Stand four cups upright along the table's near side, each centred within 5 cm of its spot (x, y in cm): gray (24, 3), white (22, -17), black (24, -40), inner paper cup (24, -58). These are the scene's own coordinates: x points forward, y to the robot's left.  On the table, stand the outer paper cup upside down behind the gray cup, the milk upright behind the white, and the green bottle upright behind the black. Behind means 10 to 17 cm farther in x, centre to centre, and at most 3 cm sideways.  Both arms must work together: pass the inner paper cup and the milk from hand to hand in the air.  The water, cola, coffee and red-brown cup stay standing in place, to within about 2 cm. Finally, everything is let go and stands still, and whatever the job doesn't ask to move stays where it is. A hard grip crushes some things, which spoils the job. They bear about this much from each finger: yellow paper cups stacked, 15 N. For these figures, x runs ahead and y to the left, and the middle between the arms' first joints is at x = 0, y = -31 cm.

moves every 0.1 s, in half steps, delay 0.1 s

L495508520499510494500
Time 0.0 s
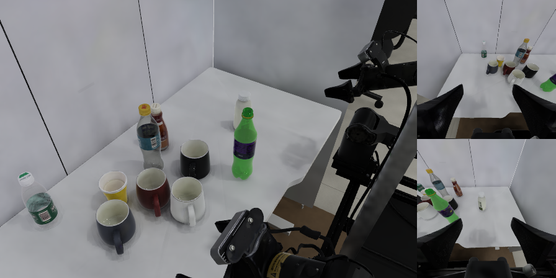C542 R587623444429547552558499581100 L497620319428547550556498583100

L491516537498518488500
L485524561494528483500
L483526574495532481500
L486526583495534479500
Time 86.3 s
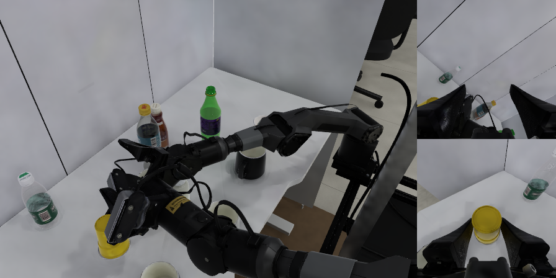C542 R446660352427558463459507591055 L460603350424496565541419542089

R495548495508500503500
R493542495505500505500
R495536495
R497526493
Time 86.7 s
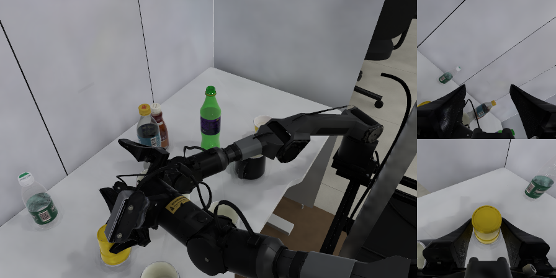C542 R445667352427559466458501591055 L460603350424496565541419542089

R497524493
R499520494
R499524494
R499528494
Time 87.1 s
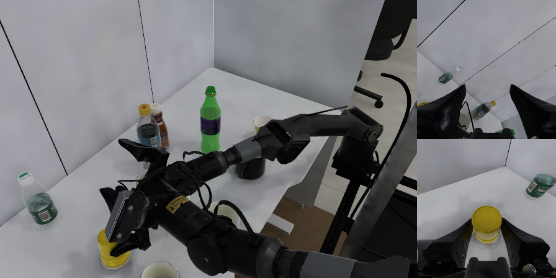C542 R445669352426558466458501591055 L460603350424496565541419542089

R499528496
R501524496
R501516496
R501512496
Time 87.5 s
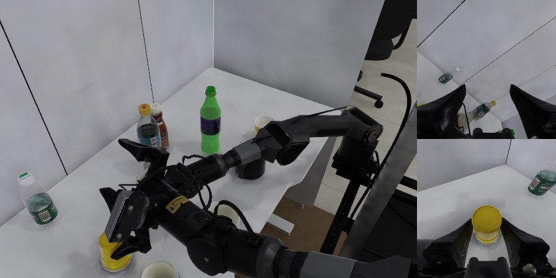C542 R445672352427559466458501591055 L460603350424496565541419542089

R499506496
R499502496
R499502496
R499504496
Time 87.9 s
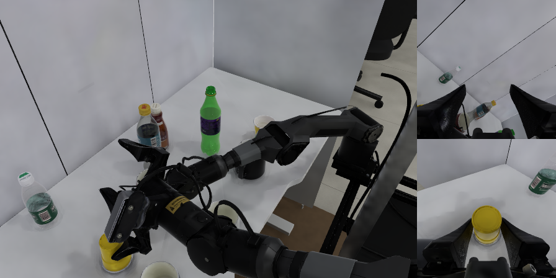C542 R445672352426558466458501591055 L460603350424496565541419542089

hold
hold
hold
hold
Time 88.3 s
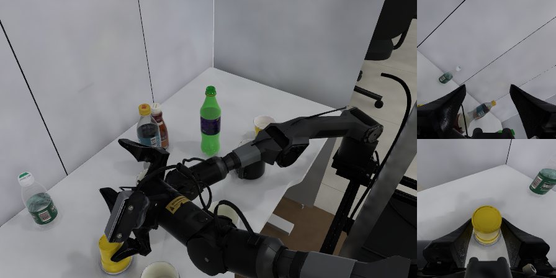C542 R445672351426557465458501591055 L460603350424496565541419542089

hold
hold
hold
R502502502502500498519
R502502502502500498519
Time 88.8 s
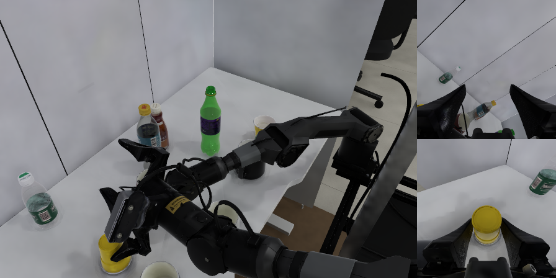C542 R445672351426558466458501591062 L460603350424496565541419542089

R507482505502500498511
R511462506
R521434509
R525408512
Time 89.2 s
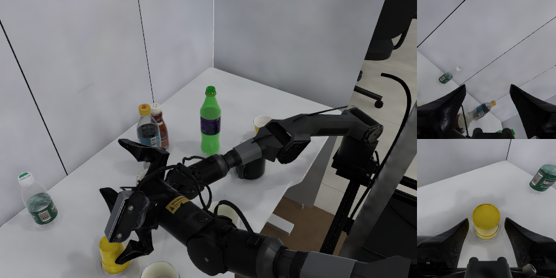C542 R447672353428562467459501591073 L460603350424496565541419542089

R534400515497500508500
R540406518497500508500
R544422518497500506500
R544434518
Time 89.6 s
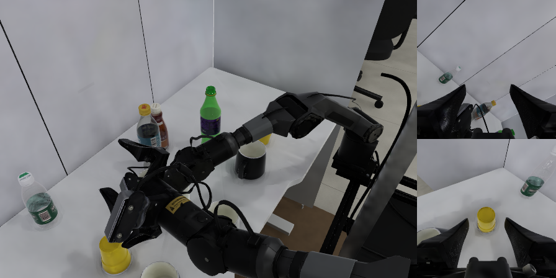C542 R454658355427560467459500591073 L460603350424496565541419542089

R527456512
R511472506
R504482501
R502486500
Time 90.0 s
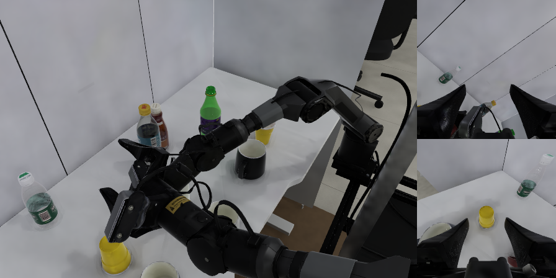C542 R457654357427560467459501591073 L460603350424496565541419542089

R500486500
R500482500
R500486500
R500490500
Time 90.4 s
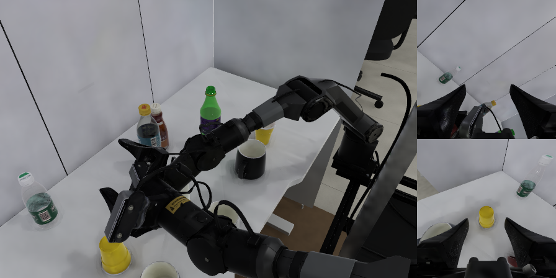C542 R457653357427559466459501591073 L460603350424496565541419542089

hold
hold
hold
hold
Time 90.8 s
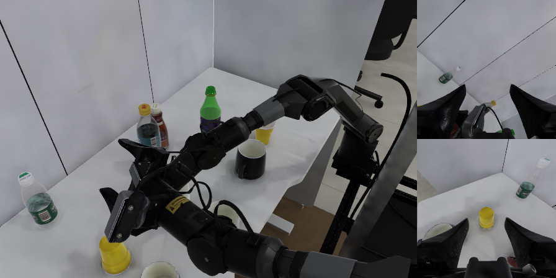C542 R457652357426559466459501591073 L460603350424496565541419542089

hold
hold
hold
hold
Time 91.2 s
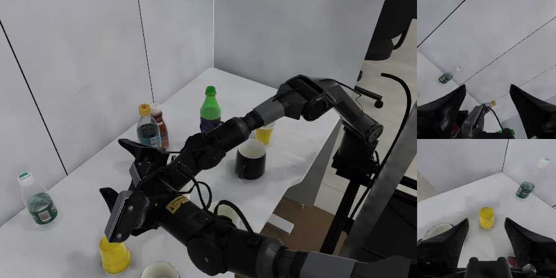C542 R457652357426559466459501591073 L460603350424496565541419542089

hold
hold
hold
hold
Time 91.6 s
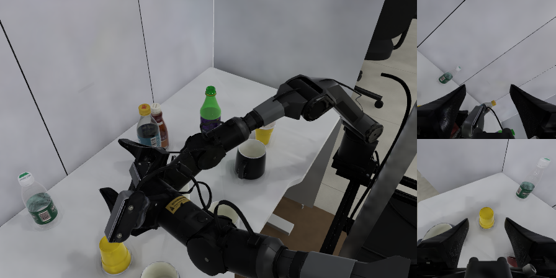C542 R457652357426559466459501591073 L460603350424496565541419542089

hold
hold
hold
hold
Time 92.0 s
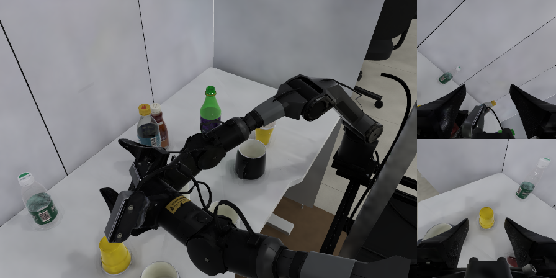C542 R457652357426559466459501591073 L460603350424496565541419542089

done
